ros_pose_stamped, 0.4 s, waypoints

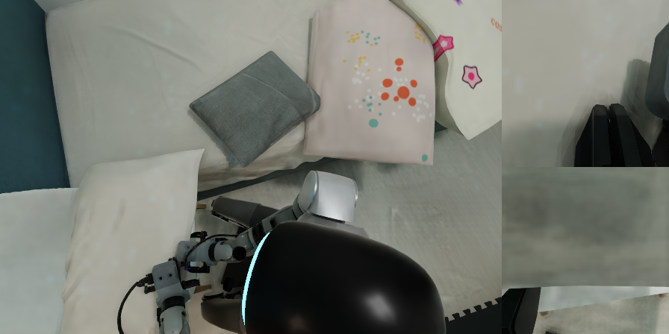R 282 43 486, 79 24 -57, 25 -97 -6, 78. L 293 63 579, 47 -70 -53, -87 -48 -14, 0. Camera 105 -31 1261, 8 -29 -95, -96 -27 0
right_pose: {position: {x: 0.2821, y: 0.0435, z: 0.4859}, orientation: {x: -0.880, y: -0.097, z: -0.458, w: 0.085}}
right_gripper: {position: 0.0780}
left_pose: {position: {x: 0.2932, y: 0.0632, z: 0.5790}, orientation: {x: 0.735, y: -0.475, z: 0.444, w: 0.189}}
left_gripper: {position: 0.0000}

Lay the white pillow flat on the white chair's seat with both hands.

right_pose: {position: {x: 0.2715, y: 0.0592, z: 0.4879}, orientation: {x: -0.875, y: -0.129, z: -0.455, w: 0.102}}
right_gripper: {position: 0.0778}
left_pose: {position: {x: 0.2821, y: 0.0809, z: 0.5670}, orientation: {x: 0.752, y: -0.475, z: 0.420, w: 0.182}}
